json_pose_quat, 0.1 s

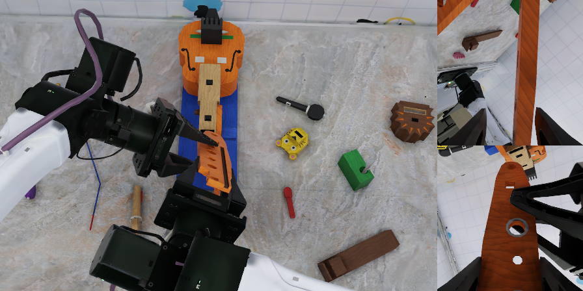R 266 5 261, 94 -17 -29, 25 93 27, 45. L 311 17 224, -8 -88 -46, 69 -38 61, 38. Camera 1 8 841, 47 -2 -88, 1 -100 2
{"right": {"position": [0.266, 0.005, 0.261], "rotation": [0.594, 0.185, 0.783, 0.029], "gripper": 0.045}, "left": {"position": [0.311, 0.017, 0.224], "rotation": [0.468, 0.800, 0.298, -0.226], "gripper": 0.038}}

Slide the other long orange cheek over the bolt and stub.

{"right": {"gripper": 0.000}, "left": {"position": [0.316, 0.016, 0.227], "rotation": [0.479, 0.802, 0.290, -0.209], "gripper": 0.039}}
